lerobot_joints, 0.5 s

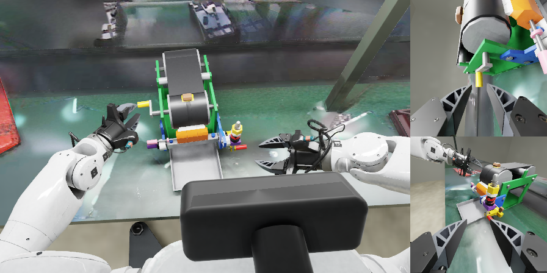R joints -11 -14 -34 -108 56 -14 20, 352 -133 167, 33 81 -48, 93 -37 0, 48. L joints 94 -42 -72 -98 36 -6 -8, 512 228 176, 85 -42 -33, -37 -3 -93, 40. Camera 11 48 872, 50 -3 -87, -5 -100 0
{"right_j1.pos": -11.3, "right_j2.pos": -14.3, "right_j3.pos": -34.4, "right_j4.pos": -108.2, "right_j5.pos": 55.6, "right_j6.pos": -13.9, "right_j7.pos": 19.7, "right_grip.pos": 53, "left_j1.pos": 94.0, "left_j2.pos": -41.5, "left_j3.pos": -71.6, "left_j4.pos": -98.0, "left_j5.pos": 35.7, "left_j6.pos": -6.2, "left_j7.pos": -7.8, "left_grip.pos": 44}

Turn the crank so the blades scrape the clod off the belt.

{"right_j1.pos": -11.3, "right_j2.pos": -14.3, "right_j3.pos": -34.4, "right_j4.pos": -108.2, "right_j5.pos": 55.7, "right_j6.pos": -13.9, "right_j7.pos": 19.7, "right_grip.pos": 54, "left_j1.pos": 91.0, "left_j2.pos": -43.5, "left_j3.pos": -69.9, "left_j4.pos": -95.5, "left_j5.pos": 36.7, "left_j6.pos": -6.6, "left_j7.pos": -8.4, "left_grip.pos": 45}
